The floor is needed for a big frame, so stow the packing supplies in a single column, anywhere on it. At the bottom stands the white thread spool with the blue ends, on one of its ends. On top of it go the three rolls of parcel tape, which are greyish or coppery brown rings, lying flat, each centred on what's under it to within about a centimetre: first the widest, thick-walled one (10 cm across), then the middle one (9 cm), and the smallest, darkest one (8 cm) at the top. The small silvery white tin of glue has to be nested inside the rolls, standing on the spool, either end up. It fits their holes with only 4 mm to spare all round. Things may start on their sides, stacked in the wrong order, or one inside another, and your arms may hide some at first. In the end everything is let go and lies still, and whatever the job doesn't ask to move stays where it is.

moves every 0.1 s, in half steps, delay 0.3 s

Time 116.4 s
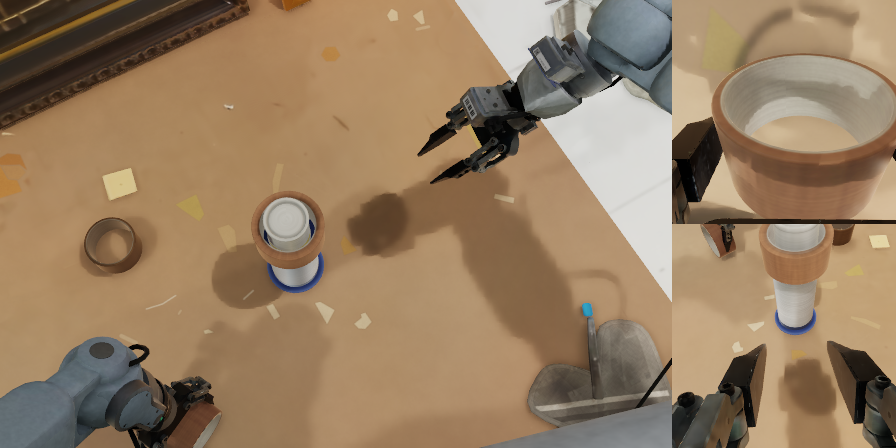C572 R529735343431567473463500593042e630655294 L447794263518597486556501583086e393661217

L530426525531522507490
L531430523529522506490
L530434527529522508490
L533436532531522509490
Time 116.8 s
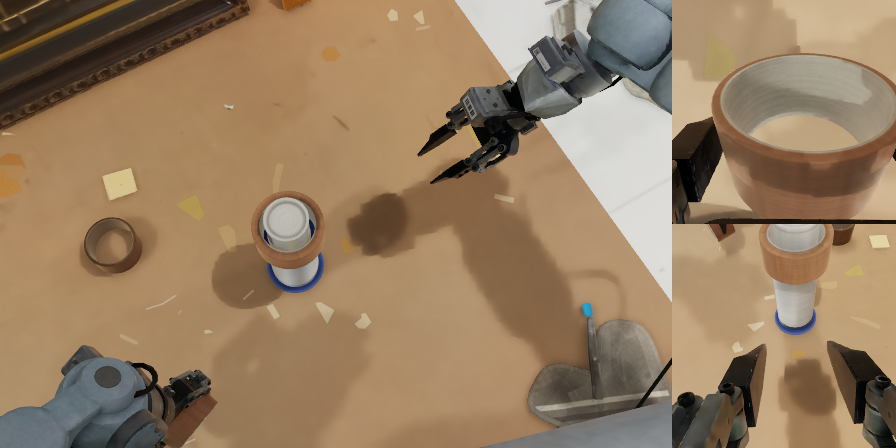C572 R529735343431567473463500593042e630655294 L447780268510599503566491575086e389653212

L534438534531520507490e498486479
L533440532529520506490e498490479
L531442538529520508490
L532442542531520509490
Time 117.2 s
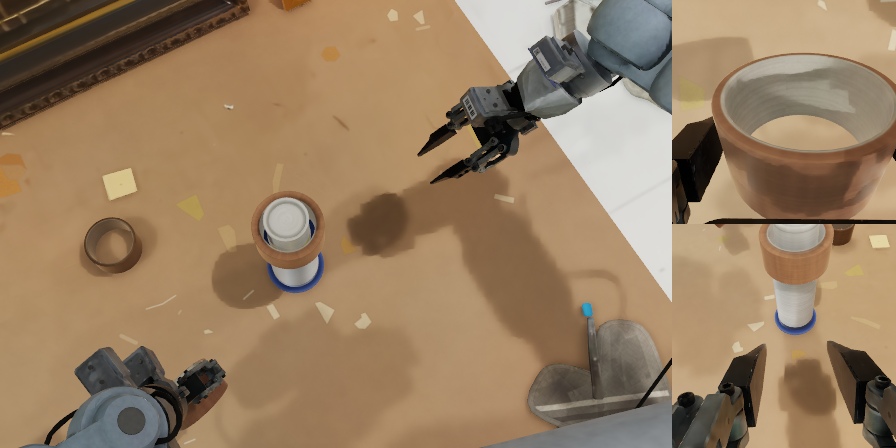C572 R529735343431567473463500593042e630655294 L451767275505597525578481560086e387647208

L532446540531520509490
L531450538529520508490
L532452542529520508490
L533452545529520508490
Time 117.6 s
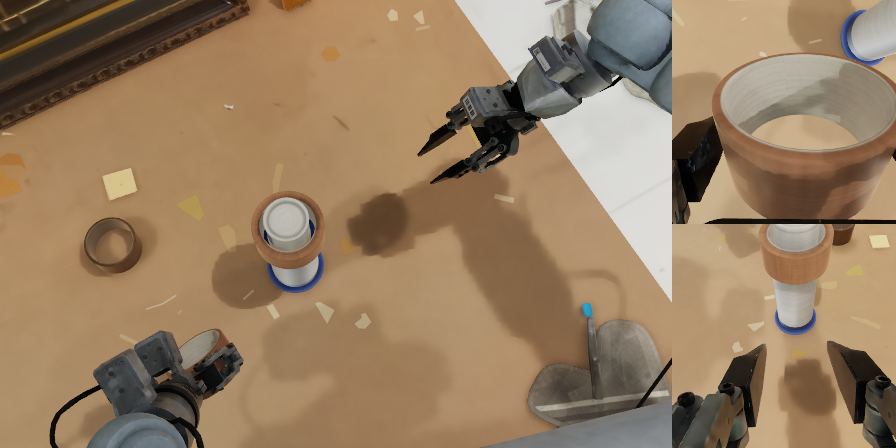C572 R529735343431567473463500593042e630655294 L457755285504589546587475542086e387646206

L535456547529522508490
L534456549531522509490
L531460552531520509490
L531462552531520509490
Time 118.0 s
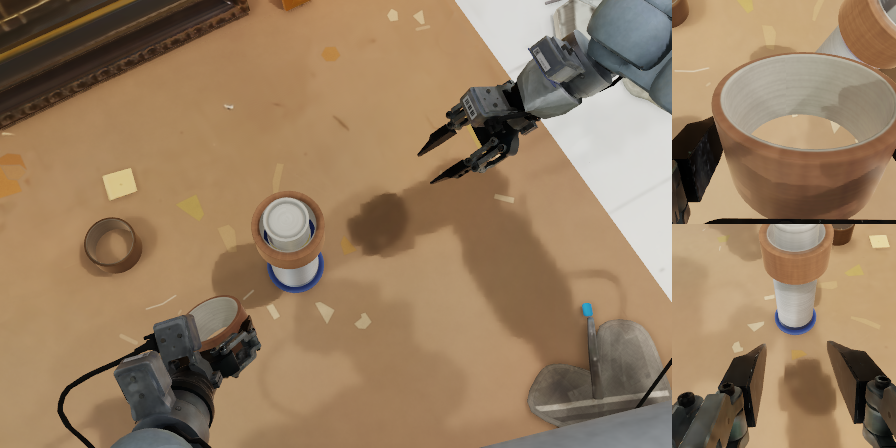C572 R529735343431567473463500593042e630655294 L462745295506577564594474522086e387647206

L530466556531518509490
L530470556529518508490
L518484534517512505490e508520500
L515486537517512507490e510522501
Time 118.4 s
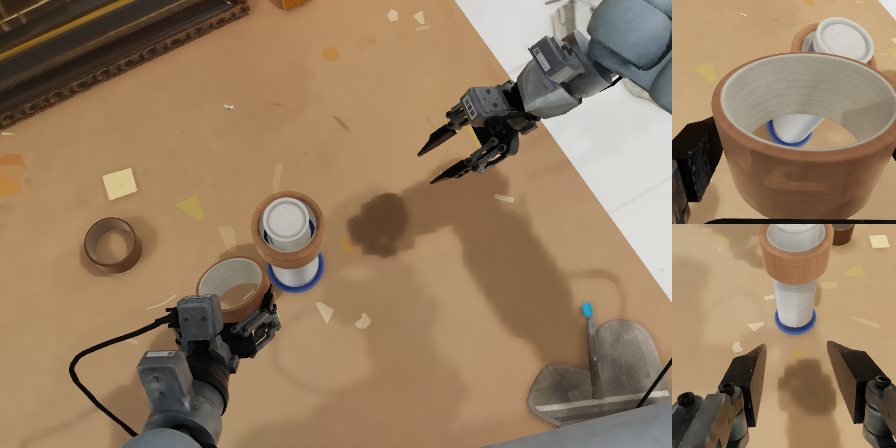C572 R529735343431567473463500593042e630655294 L469736306513560579598478501086e388650208

L525480551526516509490
L517488536519510505490
L513498535515508504490
L522494541519512507490
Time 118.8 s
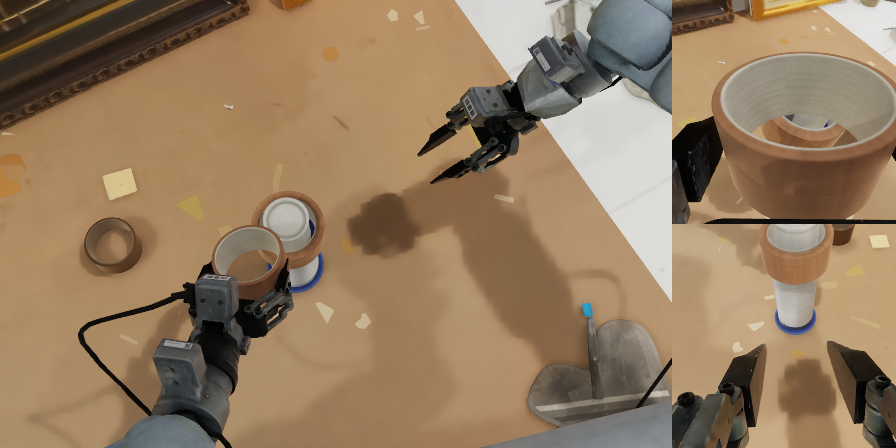C572 R529735343431567473463500593042e630655294 L475731315520547586598485486086e390655209

L518494538517512507490
L512502532515510504490
L511506528513508504490
L508508523509506505490
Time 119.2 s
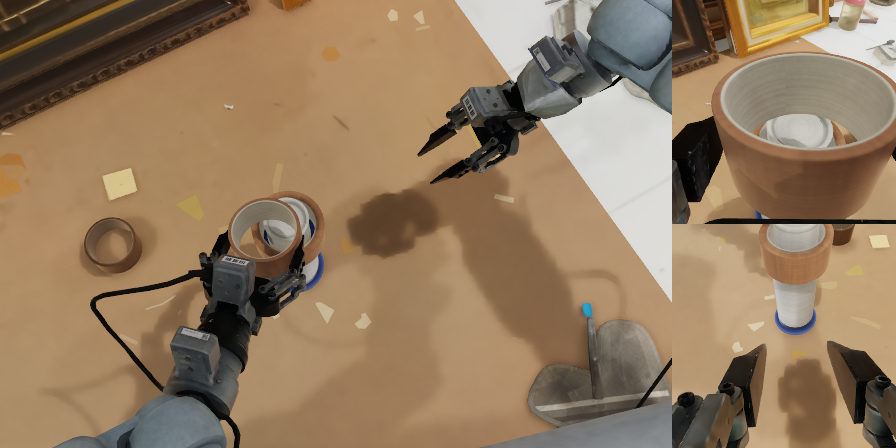C572 R529735343431567473463500593042e630655294 L479730323525536590597491476086e392660213

L507504519510504503490
L503500511506502502490
L502506507504502501490
L506506510506504502490
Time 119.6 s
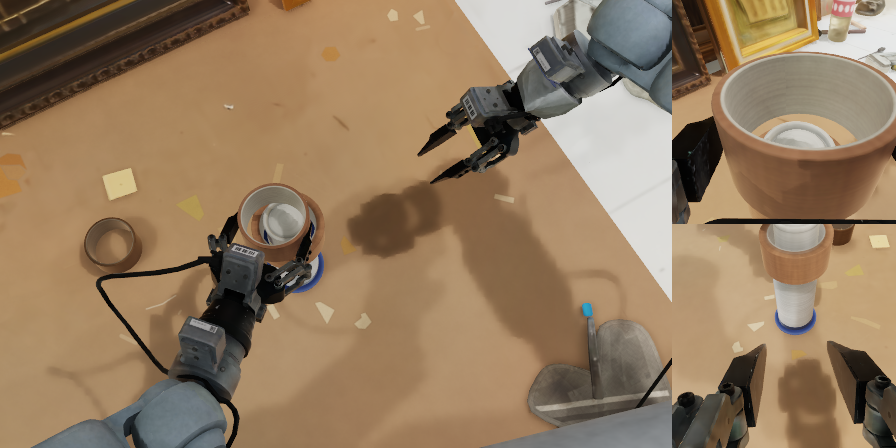C572 R529735343431567473463500593042e630655294 L482730328530529591595496470086e394664215

L505508512506504502490
L505508512506504502490
L504506509506504502490
L503502505
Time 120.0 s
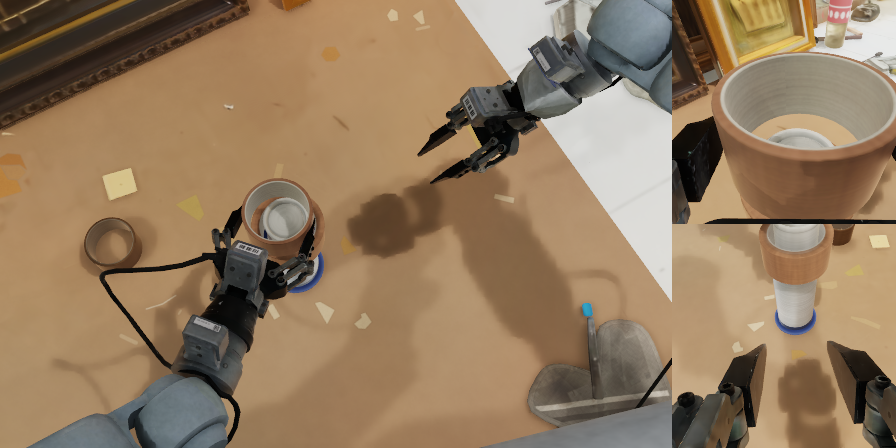C572 R529735343431567473463500593042e630655294 L483731330531526591595498468086e395666217

hold
L501496502
hold
hold
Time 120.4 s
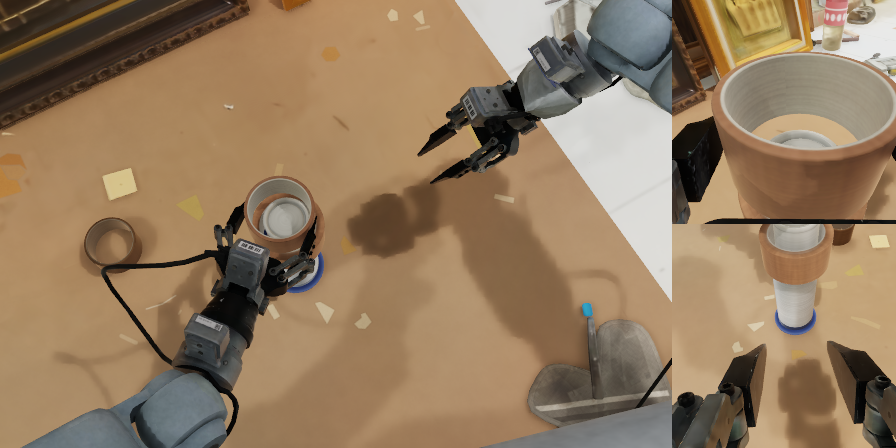C572 R529735343431567473463500593042e630655294 L483733331533524591594500466086e396667218

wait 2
L503506505
L506514510
L504522509
L500522506
L499526502
L498526499
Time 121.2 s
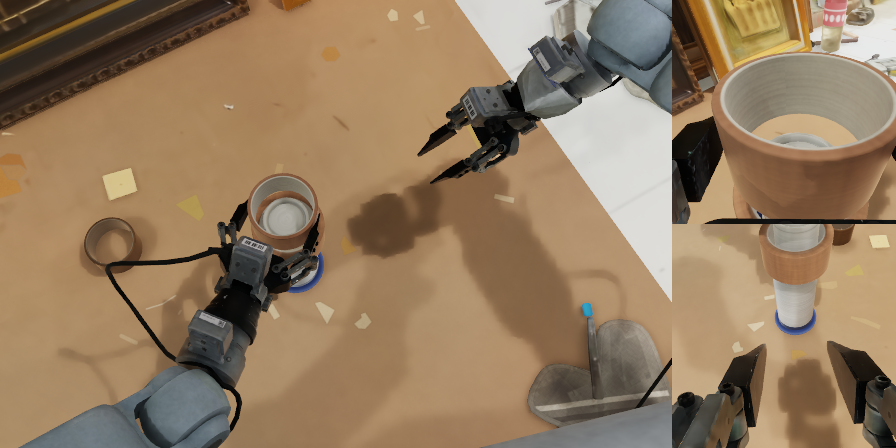C572 R529735343431567473463500593042e630655294 L484734332533524591594500466086e397668219

L499526498
L499522498
L499520496
L499520496
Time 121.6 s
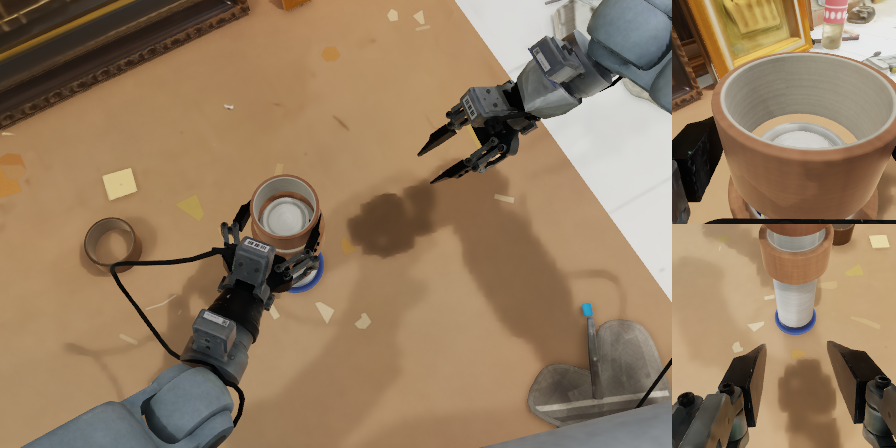C572 R529735343431567473463500593042e630655294 L484738333533523591594500466086e399671220

L499520498
L499518498
L499512498
L499506496
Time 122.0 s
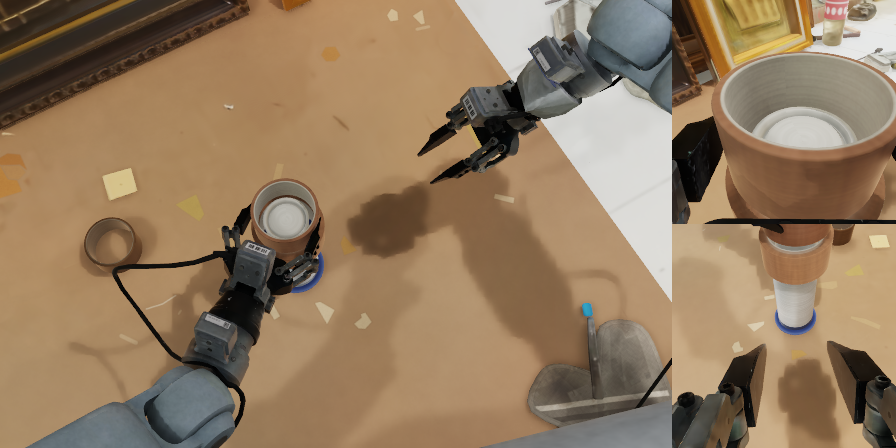C572 R529735343431567473463500593042e630655294 L484741333533523591594500466086e400672220

L501504496
L501504496
L499504496
L499504498
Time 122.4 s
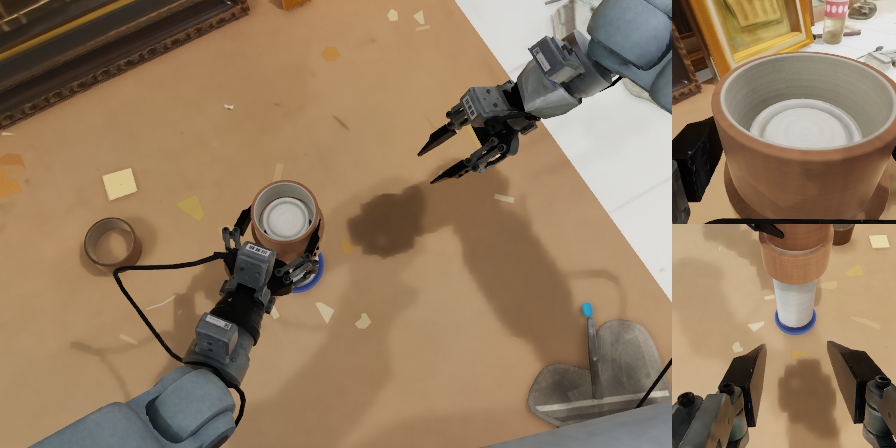C572 R529735343431567473463500593042e630655294 L484743333533523591594500466086e400673220

L499504498
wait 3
L499502498500500500516
L498502499500500500516
L498502499499500502514
L499498502500500500505
L501494502
L501494502
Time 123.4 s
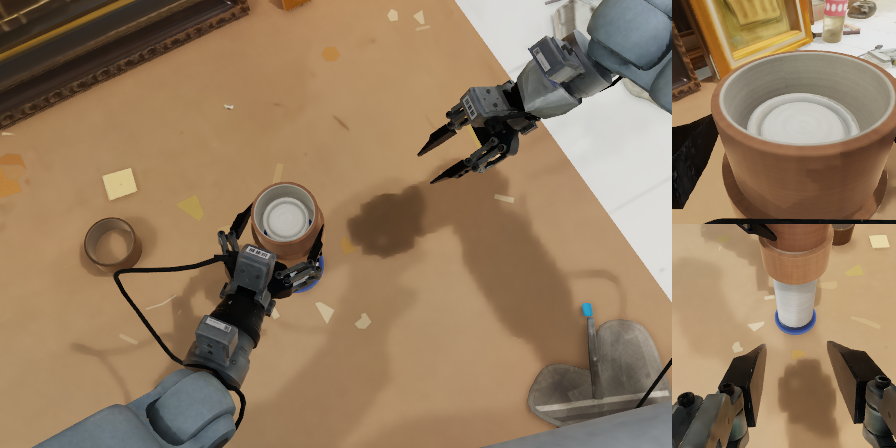C572 R529735343431567473463500593042e630655294 L484744333533524591594500466098e400673220

L501496502
L499472502
L499448502
L501434504
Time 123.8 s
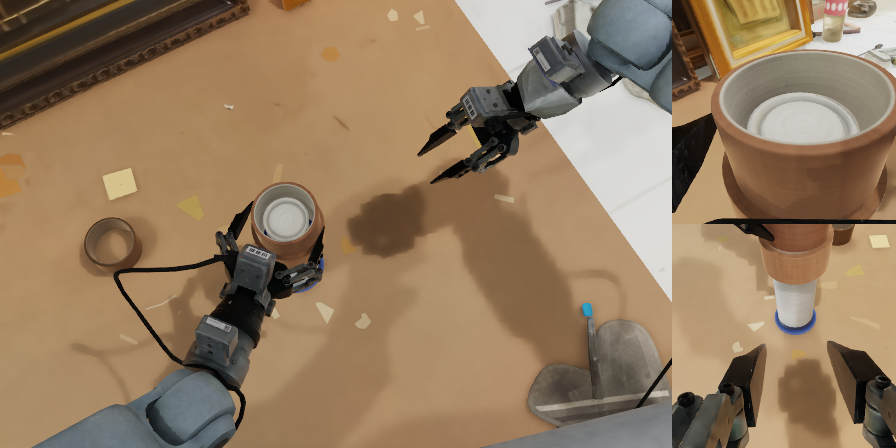C572 R529735343431567473463500593042e630655294 L484743333533524591594500466101e400672220

L503434503
L504458501
L504484501
hold
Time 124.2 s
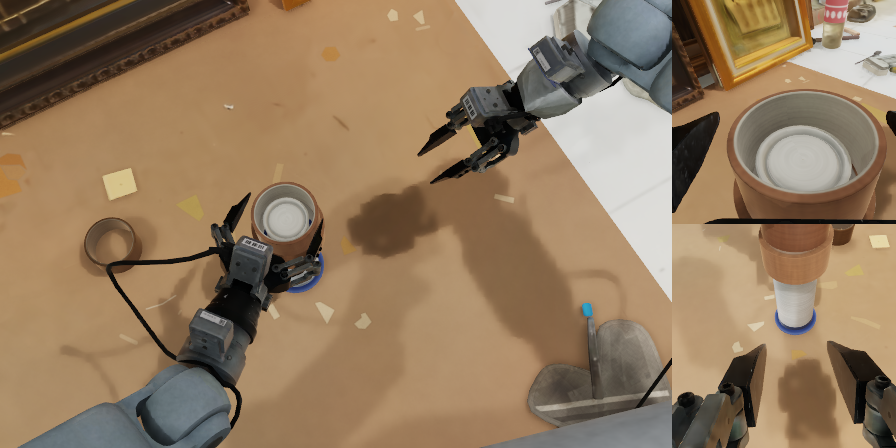C572 R529735343431567473463500593042e630655294 L484734333533524591594500466101e397669219

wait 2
L468500502495500503500
L439498504491500504500
L444492507495500505500
L452492507495500505500
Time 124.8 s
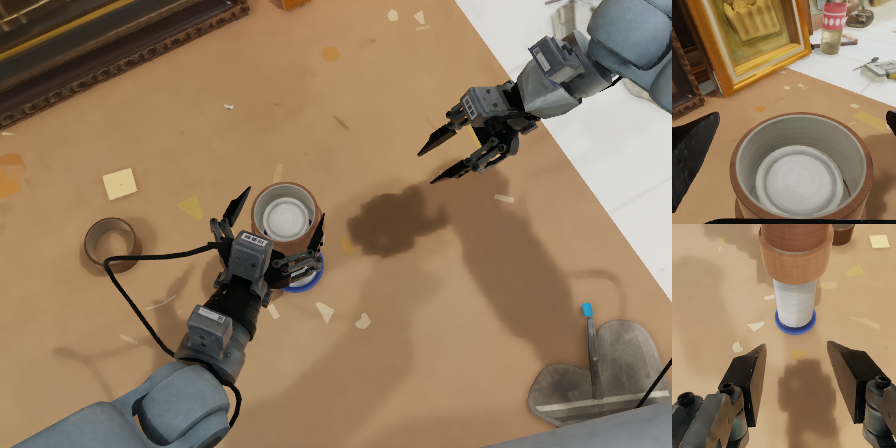C572 R529735343431567473463500593042e630655294 L484731333533525591594500466101e395666218

L443498503493502504500
L423496508493500504500
L450498507
L453502505495500505500
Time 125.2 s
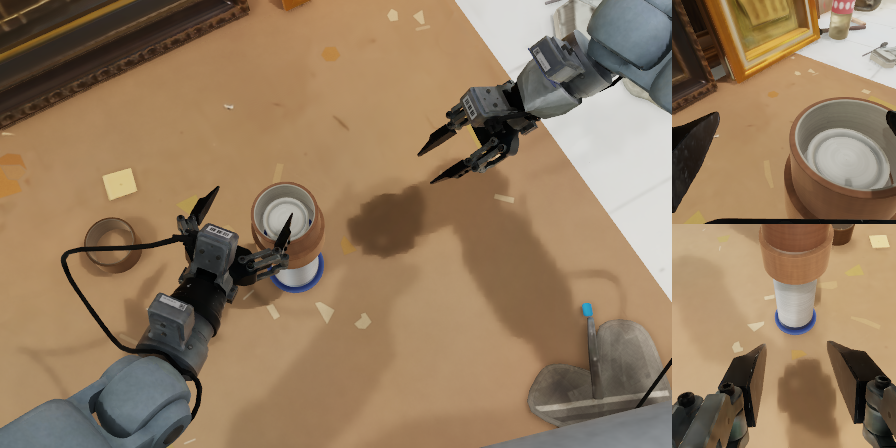C572 R529735343431567473463500593042e630655294 L472731333533531589594500465101e391659216

L443508503491502504500
L419508508492500506500
L448504506495500505500
L449512504495500505500
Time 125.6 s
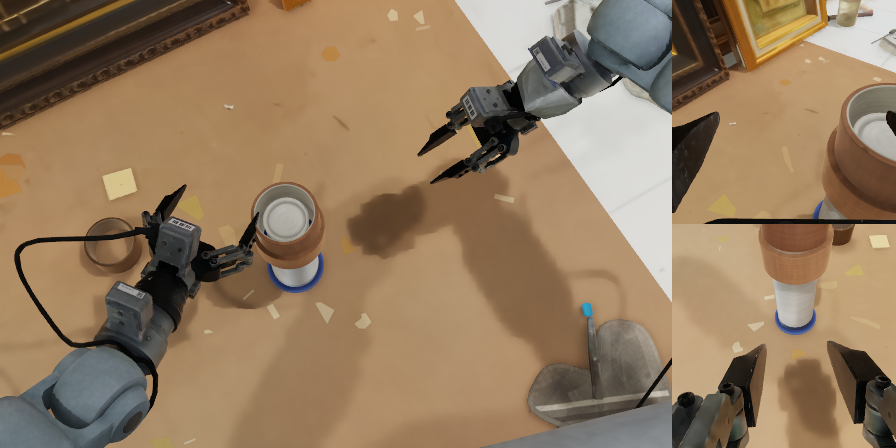C572 R529735343431567473463500593042e630655294 L461731334533536587594500465101e388652213

L443520505493502504500e497492487
L421526507490500506500e497490487
L447518504493498502500
L451524503493498504500
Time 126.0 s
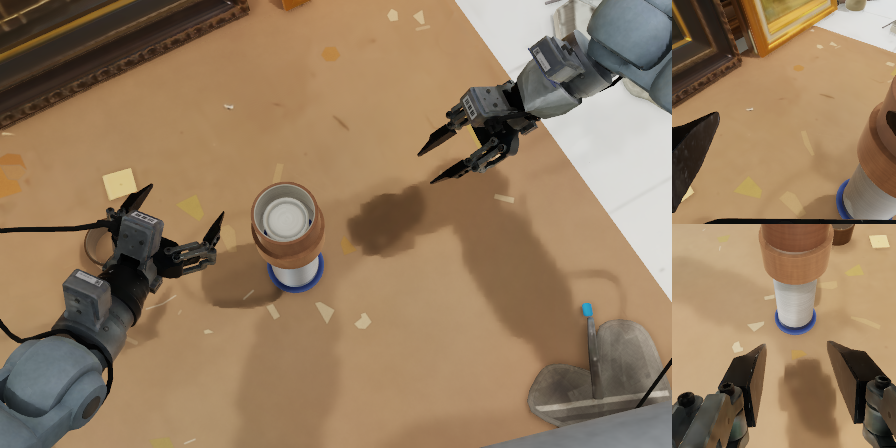C572 R529735343431567473463500593042e630655294 L450733334533542585593501464101e387647211

L449534502491502504500
L432540506490500506500
L452526507495498505500
L461530506495500503500
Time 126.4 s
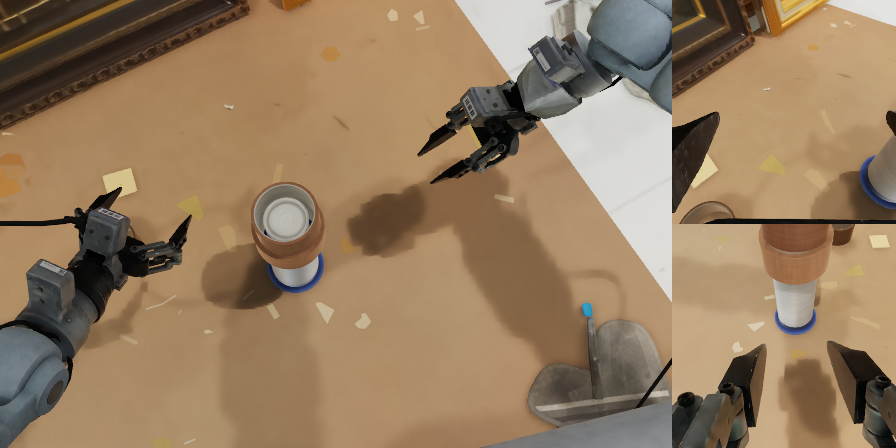C572 R529735343431567473463500593042e630655294 L440738335532548582593500463101e386646210

L460546503493502504500
L441556504490500506500
L462538502493500504500
L466540503493498504500
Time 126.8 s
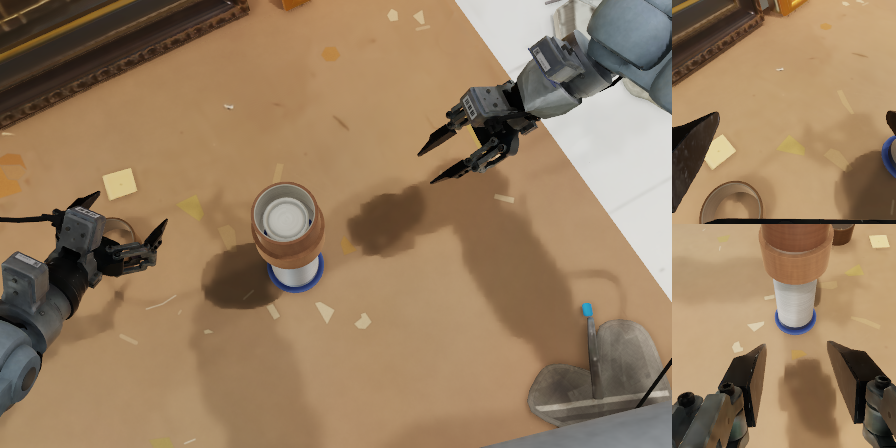C572 R529735343431567473463500593042e630655294 L430745336531552579593501463101e387647211

L468554502491500504500
L458566501488500505500
L468544502493500504500
L473544501495500503500e512528510
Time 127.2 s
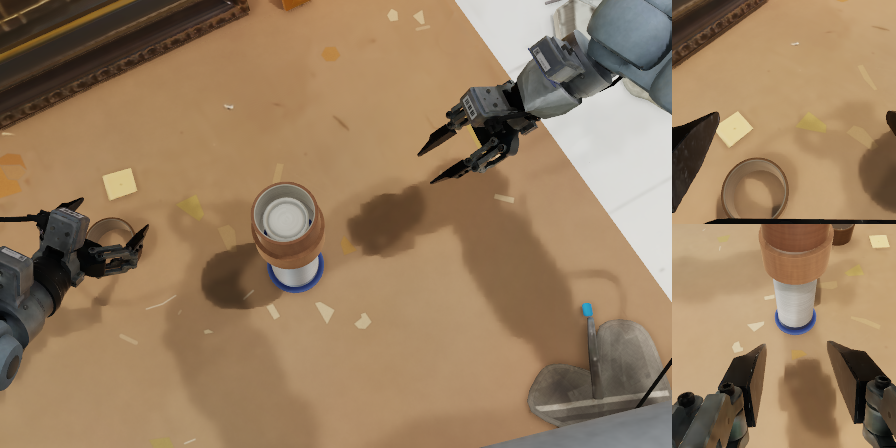C572 R529735343431567473463500593042e630655294 L423754336530558576593501462101e388650214

L473558501493502504500e517538515
L472556496491500504500
L473548499493498504500
L479544500493500504500
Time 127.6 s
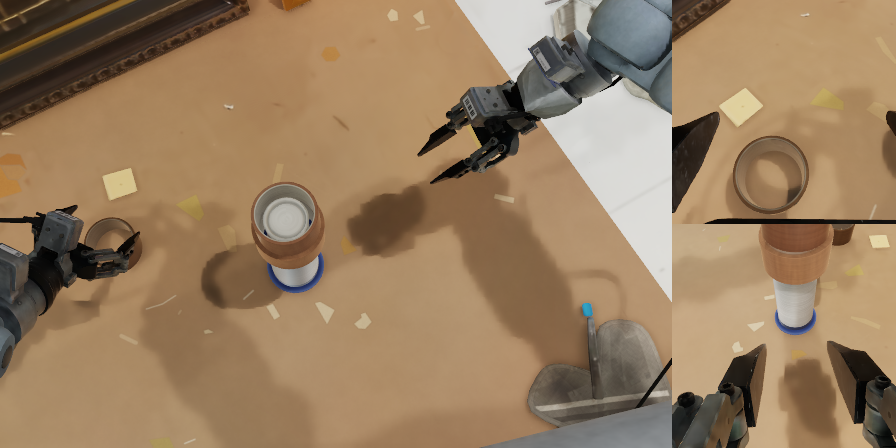C572 R529735343431567473463500593042e630655294 L417764337529562572592501461101e390655218

L487538501493500502500
L485530500
L490528499496500501500
L492524498
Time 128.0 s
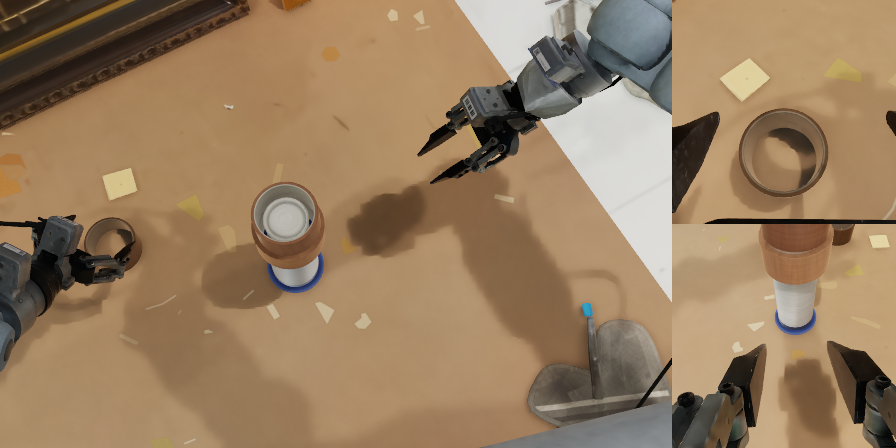C572 R529735343431567473463500593042e630655294 L413774337528567569592501461101e393661221

L492518500
L494510498
L498510499498502501500
L498514499
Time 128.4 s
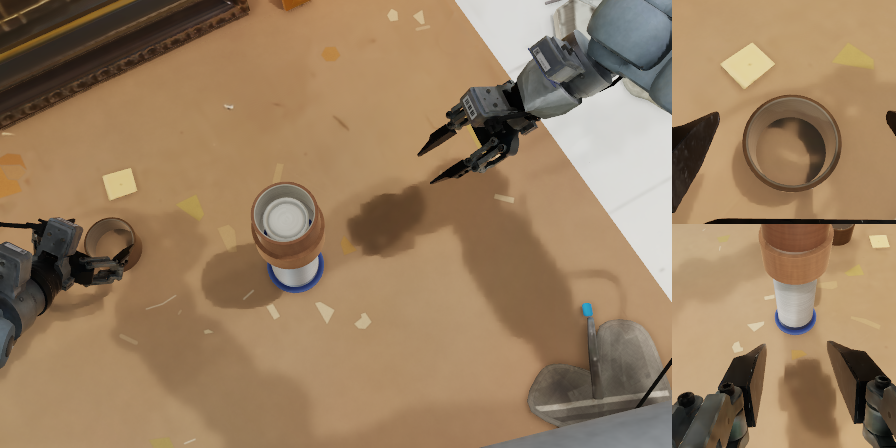C572 R529735343431567473463500593042e630655294 L412779337527569567592501462101e394663224

L498516499498500501500
L496516499
L498510499
L499504498
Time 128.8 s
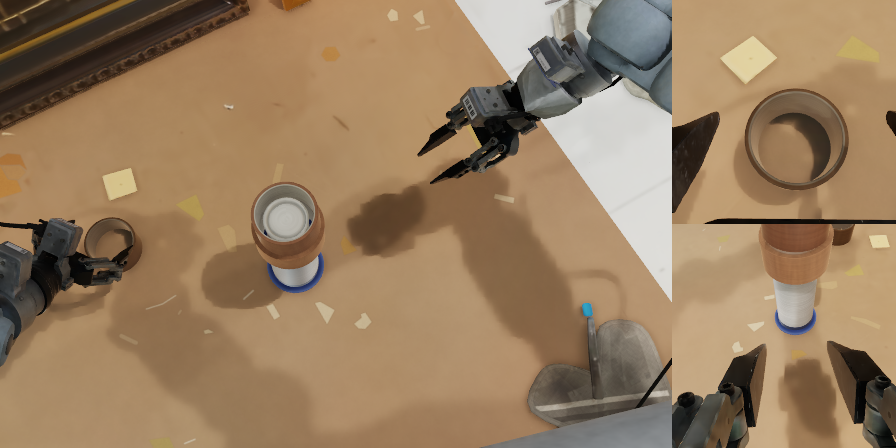C572 R529735343431567473463500593042e630655294 L411781337527570566592501461101e395664225

hold
hold
hold
L502522501
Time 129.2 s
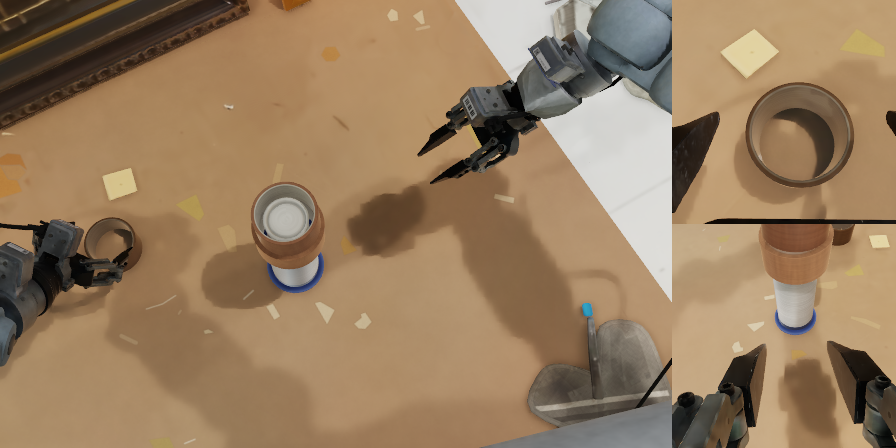C572 R529735343431567473463500593042e630655294 L410783337527570566592501461101e396666226

L501540502
L502540501
L495534496
L494530498
L501528498
L501522498
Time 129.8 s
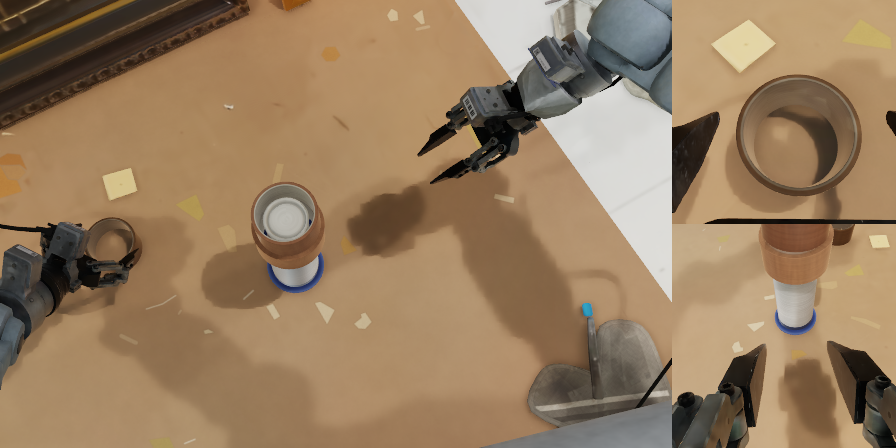C572 R529735343431567473463500593042e630655294 L411788338527570566592501461101e399669229

L499518498
L499518498
L501518498
L501518498
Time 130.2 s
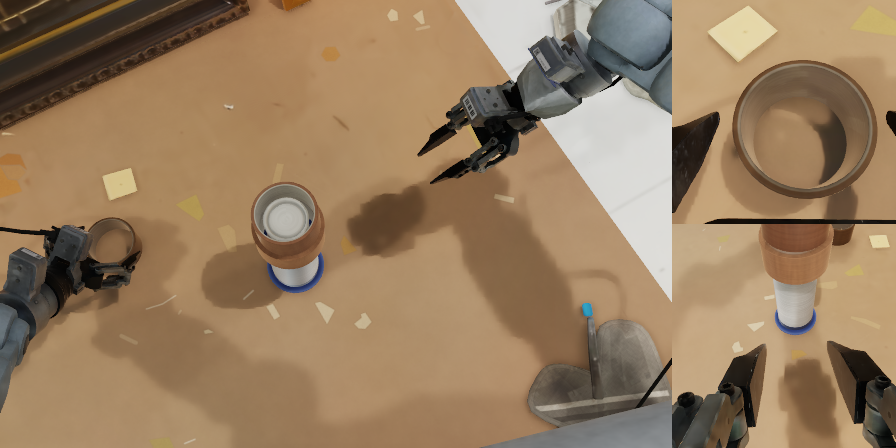C572 R529735343431567473463500593042e630655294 L411793338527570566592501461101e402672231

L501512498
L499506496
L501504496
L501504496
